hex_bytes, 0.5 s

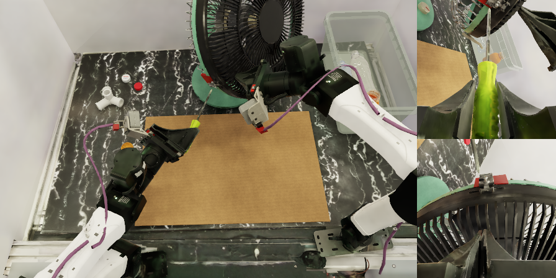R 45 642 542, -85 45 27, -41 -89 20, 0. L -83 698 425, 51 0 86, 46 -84 -28, 23. Camera 942, -4 86 50, 100 5 0

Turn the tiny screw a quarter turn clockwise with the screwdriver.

800800800800800800FFF7F97F97FA7CB800814FFF
